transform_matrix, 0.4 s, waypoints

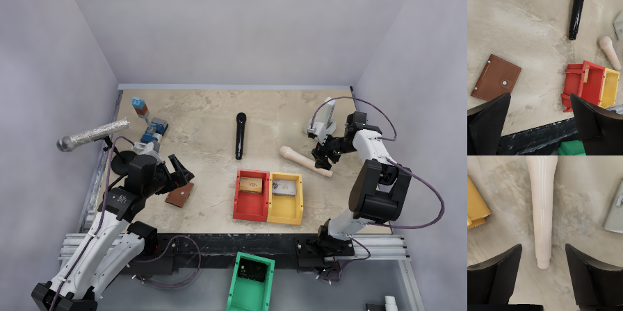R 314 -322 87, 27 47 -84, 87 -49 0, 66. L 193 192 165, 69 -34 -64, 8 -85 53, 86. Camera -152 13 951, 48 0 -88, 0 -100 0
right matrix: 0.409 0.873 0.266 0.314 0.733 -0.488 0.473 -0.322 0.543 0.001 -0.840 0.087; gripper: 0.066
left matrix: 0.716 0.077 0.694 0.193 0.416 -0.845 -0.335 0.192 0.560 0.529 -0.637 0.165; gripper: 0.086

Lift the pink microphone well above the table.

right matrix: 0.414 0.873 0.259 0.310 0.731 -0.488 0.476 -0.320 0.542 -0.008 -0.840 0.038
